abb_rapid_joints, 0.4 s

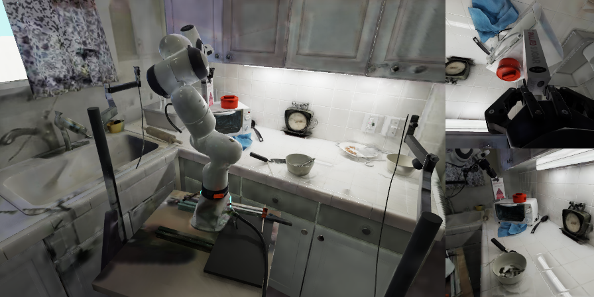R joints -26 -32 45 -121 9 130 21, 518 222 393, 57 -7 -82, 6 100 -4, 34. Camera -877 -304 676, 86 26 -44, 29 -96 0
MoveAbsJ [-26.4,-32.4,45.4,-121.0,8.7,129.6,21.0], vmax, fine, tool0;
g_MoveTo 33.8;

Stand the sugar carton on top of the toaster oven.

MoveAbsJ [-38.6,-22.4,58.5,-111.5,0.5,128.8,34.7], vmax, fine, tool0;
g_MoveTo 33.5;
